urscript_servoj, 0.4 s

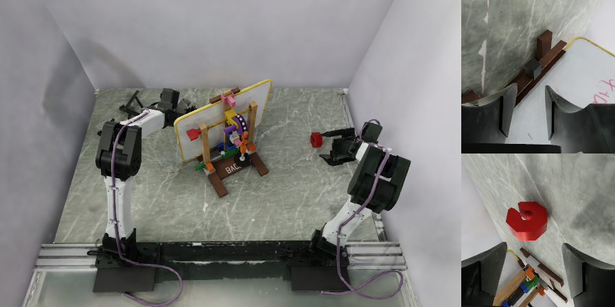R joints -27 104 55 -7 -30 60, 399 -387 58, 66 21 -72, -71 -12 -69, 78. L joints -14 127 91 -20 43 -53, 449 58 75, 24 -76 -61, 32 -53 79, 39. Camera -180 -11 963, 51 -2 -86, -1 -100 1
servoj([-0.4743, 1.8140, 0.9622, -0.1267, -0.5151, 1.0477]) # right
rq_move(27) # right
servoj([-0.2462, 2.2250, 1.5803, -0.3503, 0.7424, -0.9174]) # left
rq_move(139) # left

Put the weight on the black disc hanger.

servoj([-0.4410, 1.8879, 1.0147, -0.0802, -0.5222, 1.0845]) # right
rq_move(24) # right
rq_move(137) # left
